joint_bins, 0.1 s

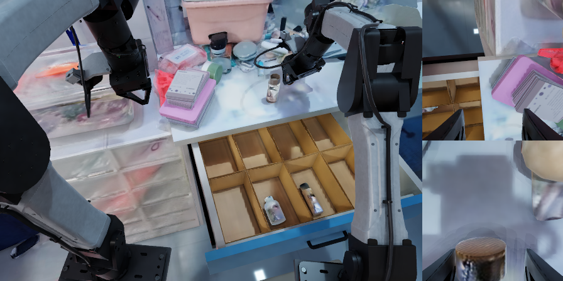R joints 4 146 129 -55 -9 -27, 562 -163 24, 29 18 -94, 53 -85 0, 53. L joints -4 90 87 -78 0 -112, 304 206 192, 16 -2 -99, 94 31 14, 46. Camera -89 2 567, 59 9 -80, 10 -99 -5

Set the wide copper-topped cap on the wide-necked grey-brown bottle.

128 128 127 128 128 128 137 128 128 128 128 128 128 119
